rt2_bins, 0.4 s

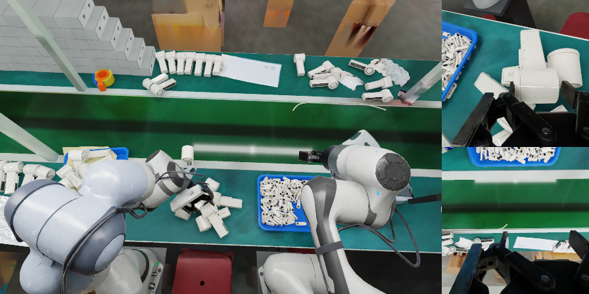R 355 -340 405, 50 2 -86, -2 100 1, 88. L 233 30 76, -37 -57 -73, -48 80 -37, 69. Camera 11 -21 1114, 45 0 -89, 3 -100 2

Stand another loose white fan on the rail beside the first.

0 128 128 128 128 128 128 0 129 128 128 128 127 129 203
